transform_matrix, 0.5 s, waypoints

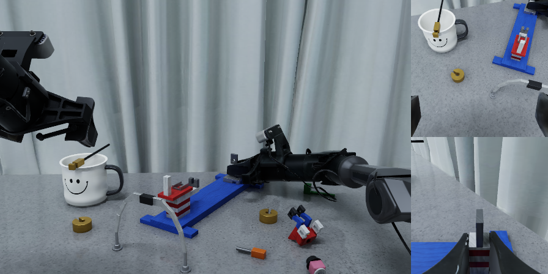R 633 -63 44, 54 82 -19, 83 -56 -1, 16. L 280 215 219, 76 -19 -62, -24 -97 0, 100. Camera -287 31 369, 96 -3 -27, -3 -100 0
right matrix: 0.110 0.832 0.544 0.633 0.152 -0.555 0.817 -0.063 0.982 -0.007 -0.188 0.044; gripper: 0.016
left matrix: 0.598 -0.241 0.765 0.280 -0.146 -0.970 -0.192 0.215 0.788 0.004 -0.615 0.219; gripper: 0.100

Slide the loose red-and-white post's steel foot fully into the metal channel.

right matrix: 0.116 0.830 0.545 0.634 0.153 -0.557 0.816 -0.062 0.981 -0.011 -0.191 0.042; gripper: 0.031
left matrix: 0.598 -0.241 0.764 0.280 -0.146 -0.970 -0.192 0.215 0.788 0.003 -0.616 0.219
